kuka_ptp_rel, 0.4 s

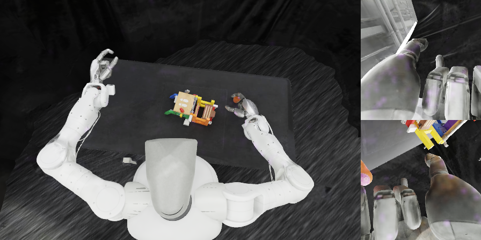R joints 28 -64 34 88 -68 -20 3, 504 -289 130, 41 68 -61, -87 50 -2, 59, tips -53 -62 201, -50 -133 202, -24 -78 98, -3 -82 92, 18 -87 80. L joints 82 -62 -6 80 -4 -18 24, 630 297 384, 60 -79 15, 80 57 -19, 32, tips -46 73 197, -45 113 197, -25 75 101, -5 78 96, 15 80 86. Camera 42 -27 1288, 30 1 -96, 2 -100 -1

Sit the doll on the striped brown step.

R: PTP_REL {A1 0.79, A2 1.12, A3 0.26, A4 -2.39, A5 -0.02, A6 -0.86, A7 -2.75}
R: GRIP(61.7)
L: GRIP(33.8)
